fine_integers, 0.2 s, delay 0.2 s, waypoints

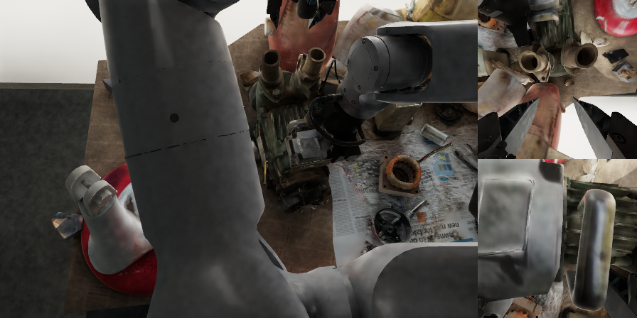R 335 20 89, -6 21 -98, 97 24 -1, 70. L 506 85 233, 1 0 -100, -2 100 0, 55. Camera 2 200 838, 37 -3 -93, 0 -100 3
33529,2011,8950,-18229,-23356,-1902,7042,50557,8488,23329,-367,31313,58,5521

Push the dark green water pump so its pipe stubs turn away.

32711,2802,9144,-18976,-22624,-2095,7027,50253,7749,22751,757,31369,94,5370
